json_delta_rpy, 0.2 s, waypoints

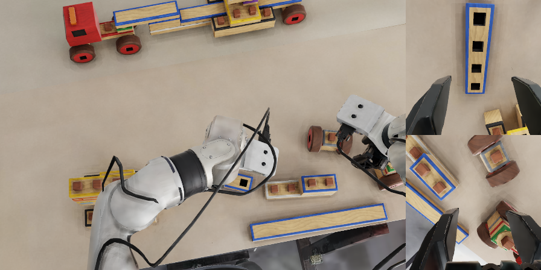R 279 -282 119, 10 13 -99, 75 -66 -1, 47. L 285 -36 75, -3 -1 -100, -95 32 3, 57. Camera 70 17 929, 31 -3 -95, -10 -100 0

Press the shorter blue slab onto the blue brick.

{"right": {"position": {"x": 0.1, "y": 0.2, "z": -0.1}, "rotation": {"roll": 0.0, "pitch": 0.0, "yaw": 0.1}, "grip": 0.59}, "left": {"position": {"x": 3.5, "y": 0.4, "z": -14.1}, "rotation": {"roll": 1.0, "pitch": -1.5, "yaw": -0.5}, "grip": 0.69}}
